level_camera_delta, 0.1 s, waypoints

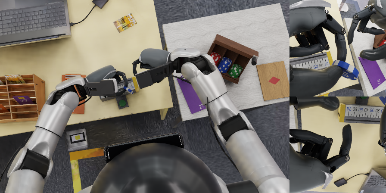R -16 1073 245, -45 76 -47, -75 -3 66, 26, tips 47 113 104, 42 140 121, 16 103 60, 2 115 66, -20 114 63. L -65 1056 203, 74 52 -42, -51 4 -86, 6, tips 58 -129 94, 44 -139 106, 21 -111 51, 1 -118 56, -19 -119 55. Camera 1260, 0 99 16, 100 0 0

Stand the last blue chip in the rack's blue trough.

R476444521560481494499r500500500 L478420494475519476494t500500500i500500500
